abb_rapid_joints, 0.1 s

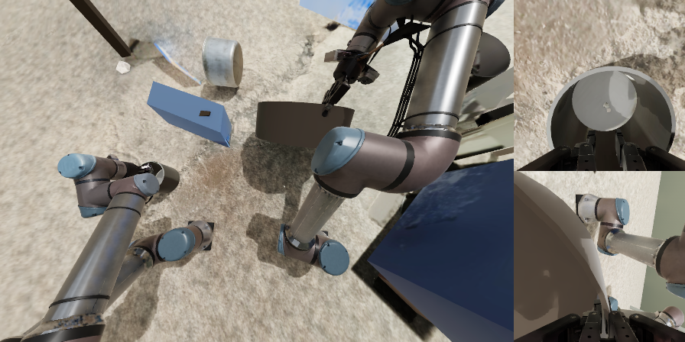R joints 77 -53 40 -16 -78 -98, 489 -221 396, -78 41 -47, -52 -2 85, 6. L joints 108 -109 137 -129 -88 -10, 293 550 151, 18 10 -98, -49 87 0, 26. Camera 152 -31 837, 25 5 -97, 6 -100 -4
T_ROB_R: MoveAbsJ [76.7,-53.1,40.3,-15.6,-78.0,-97.8], vmax, fine, tool0;
T_ROB_R: g_MoveTo 5.7;
T_ROB_L: MoveAbsJ [108.5,-108.8,137.3,-129.4,-87.7,-9.8], vmax, fine, tool0;
T_ROB_L: g_MoveTo 26.2;

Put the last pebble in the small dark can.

T_ROB_R: MoveAbsJ [76.7,-52.9,40.4,-15.9,-77.8,-97.8], vmax, fine, tool0;
T_ROB_R: g_MoveTo 0.0;
T_ROB_L: MoveAbsJ [104.7,-113.5,136.4,-123.2,-87.3,-11.0], vmax, fine, tool0;
T_ROB_L: g_MoveTo 26.3;
